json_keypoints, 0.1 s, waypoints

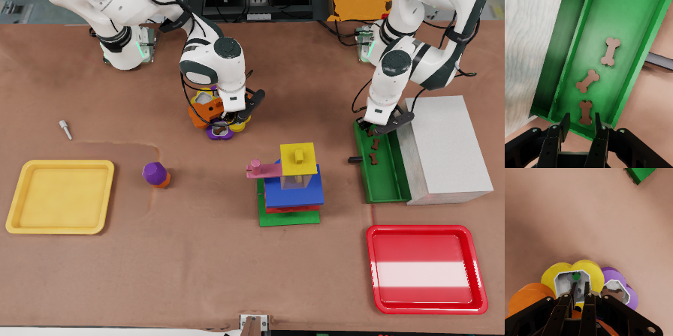R 308 -69 59, 2 -2 -100, 82 -58 3, 15. L 341 419 57, -1 15 -99, 39 -91 -14, 40. Camera 874 25 1039, -35 -3 -93, -1 100 -2
{"right": {"points": [305.0, -67.1, 179.3, 293.4, -59.0, 58.8, 322.3, -79.4, 59.9]}, "left": {"points": [342.3, 401.5, 175.2, 352.6, 392.1, 52.3, 329.2, 446.5, 60.7]}}

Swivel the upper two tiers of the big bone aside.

{"right": {"points": [300.7, -61.5, 185.9, 286.5, -51.6, 65.9, 314.6, -72.5, 65.9]}, "left": {"points": [340.3, 402.7, 175.5, 352.1, 392.2, 52.8, 328.7, 446.4, 60.4]}}
